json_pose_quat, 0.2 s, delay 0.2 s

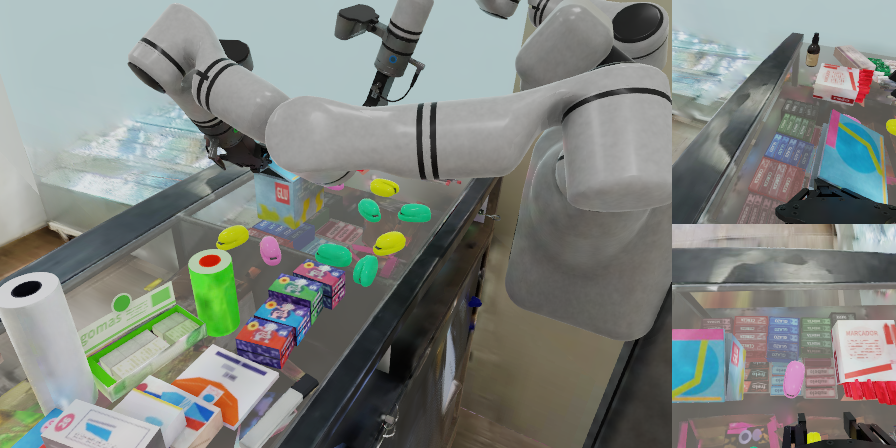R 415 -148 116, 34 -2 -94, 1 -100 2, 43. L 513 66 108, 22 -66 -72, -95 -31 0, 0. Camera 9 683 463, 42 -75 -51, -87 -49 0
{"right": {"position": [0.415, -0.148, 0.116], "rotation": [0.009, 0.985, 0.005, 0.173], "gripper": 0.043}, "left": {"position": [0.513, 0.066, 0.108], "rotation": [0.219, 0.749, -0.546, 0.305], "gripper": 0.000}}

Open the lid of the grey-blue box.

{"right": {"position": [0.453, -0.121, 0.080], "rotation": [0.022, 0.973, -0.098, 0.206], "gripper": 0.042}, "left": {"position": [0.495, 0.062, 0.132], "rotation": [0.253, 0.730, -0.529, 0.351]}}
